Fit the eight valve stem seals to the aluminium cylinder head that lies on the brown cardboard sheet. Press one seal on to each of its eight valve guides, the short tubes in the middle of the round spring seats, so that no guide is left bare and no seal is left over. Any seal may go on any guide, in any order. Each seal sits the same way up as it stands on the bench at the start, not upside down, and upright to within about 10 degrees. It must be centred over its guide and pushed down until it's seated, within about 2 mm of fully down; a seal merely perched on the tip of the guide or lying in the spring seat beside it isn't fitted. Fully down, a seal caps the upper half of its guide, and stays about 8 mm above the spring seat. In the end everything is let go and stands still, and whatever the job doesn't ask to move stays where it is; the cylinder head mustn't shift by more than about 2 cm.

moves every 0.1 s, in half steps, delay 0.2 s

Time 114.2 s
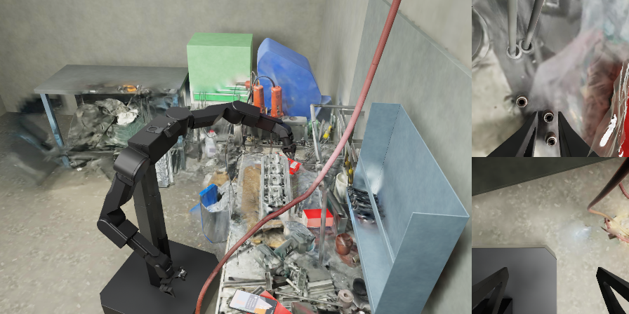C534 R428889522541590484464500407100e346803548 L581802681526591466456480413022e500724698

L499500498
hold
L499502498
L499502496
L499502496
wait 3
L499500498500502500495
L499500498500502500495
L499500498500502500492
L499500498500502500492
L498500501500500500493
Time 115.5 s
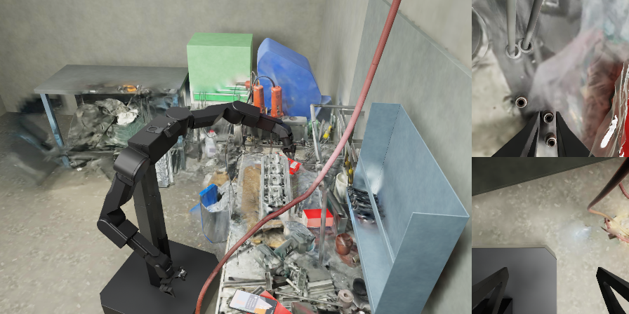C534 R428889522541590484464500407100e346803548 L581802681526590466455480413017e500724698

L501498502500500500495
L499498503500500500495
L499498503500500500495
L499498503500500500506
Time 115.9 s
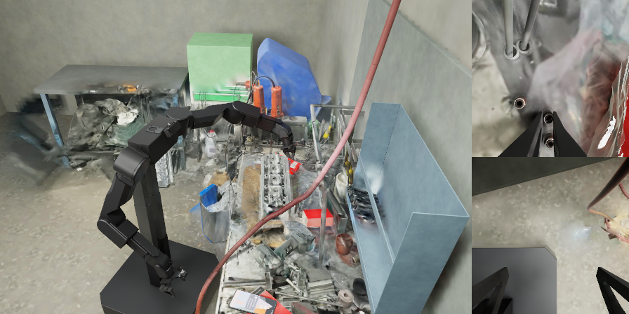C534 R428889522541590484464500407100e346803548 L581802680526590466455480413011e500724697

L501498502
hold
hold
L501490502
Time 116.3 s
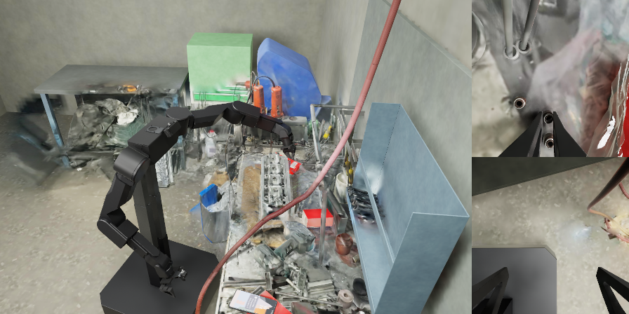C534 R428889522541590484464500407100e346803548 L581802680526590466455480413011e500724698

L501480502
L502460499
L504442499
L507412502
L506398500
L499384492496496495500
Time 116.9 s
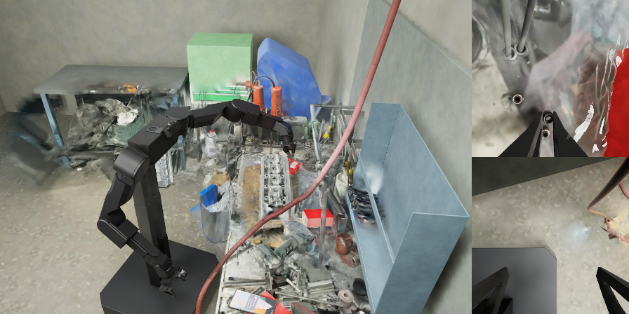C534 R428889522541590484464500407100e346803548 L580797680524591466455480413011e499721700

L492380486499494496500
L466390466499494496500
L450402446498492494500e441472563
L425418428497496497500e440484561
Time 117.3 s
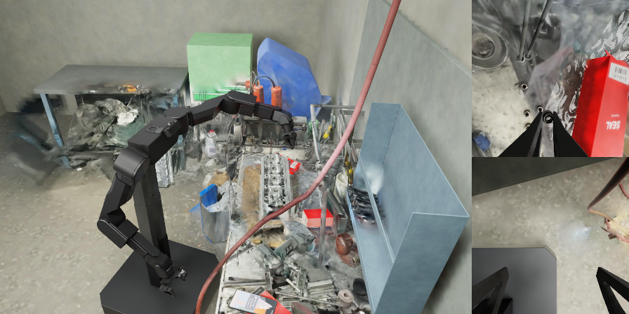C534 R428889522541590484464500407100e346803548 L579777680527591468461480410011e493712707

L419424417495496498500
L417428416497498499500
L419420415499496496500
L434436422499496496500
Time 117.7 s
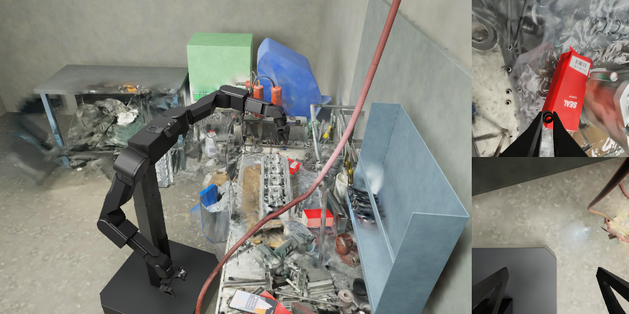C534 R428889522541590484464500407100e346803548 L567764670530591471470480407011e483707717

L447450424499500496500
L457462431499496498500
L474470450
L482476436499502496500e521500481
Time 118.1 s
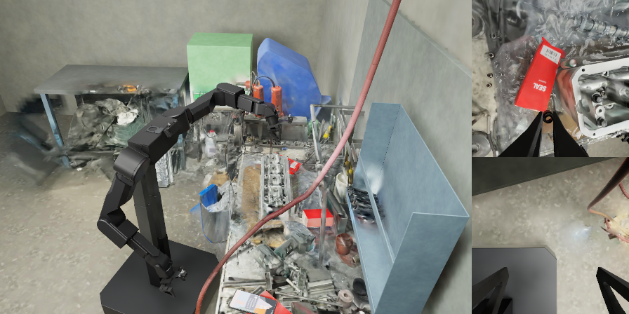C534 R428889522541590484464500407100e346803548 L556755659532591474478481404011e480705719

L487482432499494496500e532500471
L478490410499498498500
L482498436
L486498441500500500500
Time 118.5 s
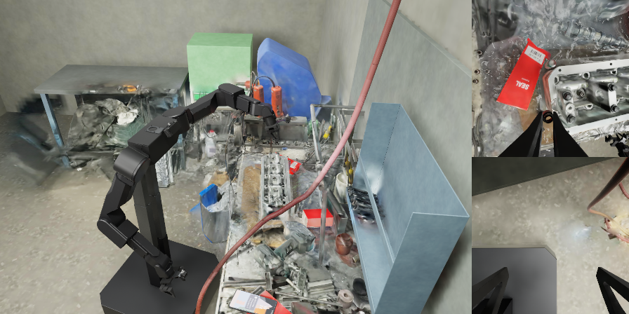C534 R428889522541590484464500407100e346803548 L553750648535590475482480404011e484704716

L490500440501492502500
L485500416501494502500
L485498433
L487500443500502500500
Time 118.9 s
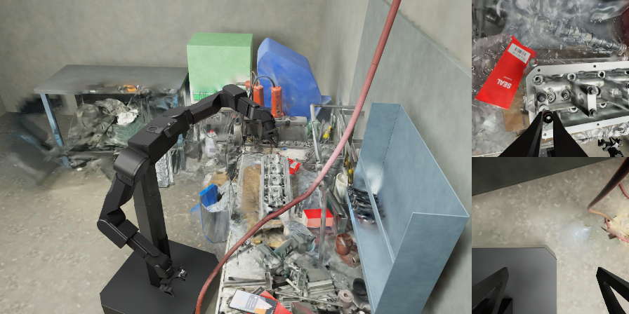C534 R428889522541590484464500407100e346803548 L551750637536590477487480403011e490703709

L489502444500494500500
L485502418501496502500e547514433
L486498437e535512450
L491502443500500500500
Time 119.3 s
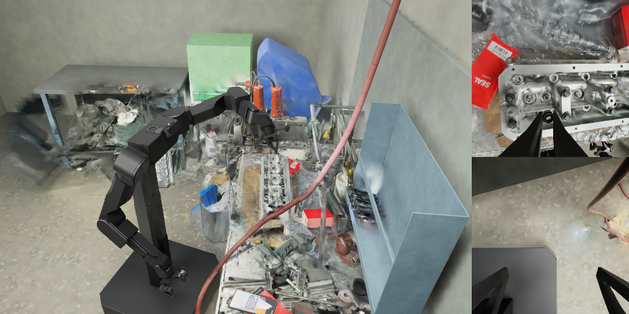C534 R428889522541590484464500407100e346803548 L549750625537590478491480402011e497703700

L492504445
L489508432500500500500
L491530437
L498548456
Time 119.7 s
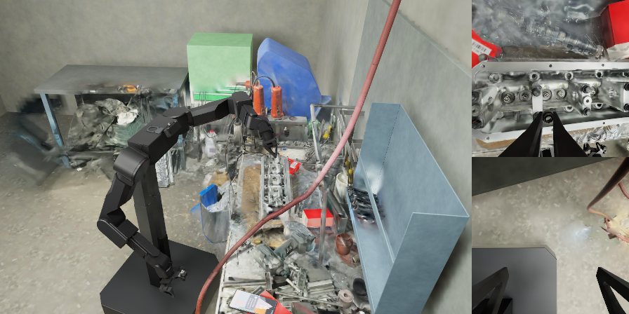C534 R428889522541590484464500407100e346803548 L547750613537590479491481402011e503705690

L497542475
L497546482
L506548487
L502564489
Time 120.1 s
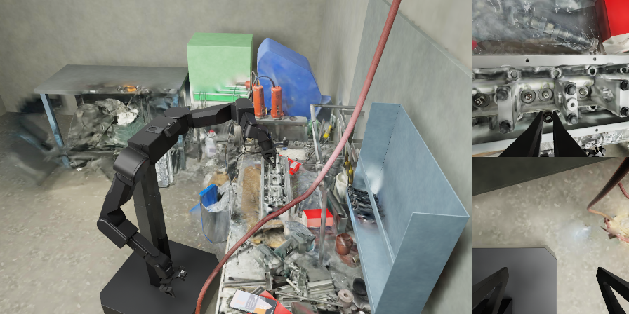C534 R428889522541590484464500407100e346803548 L546758605537590478490481402011e507711682

L499542492
L501522491
L505520492
L503530490
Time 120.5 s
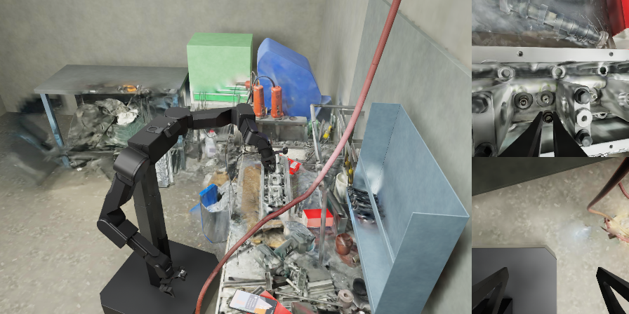C534 R428889522541590484464500407100e346803548 L546768604536591479491481402011e508718681

L502530493
L504518494
L504512494
L502514495
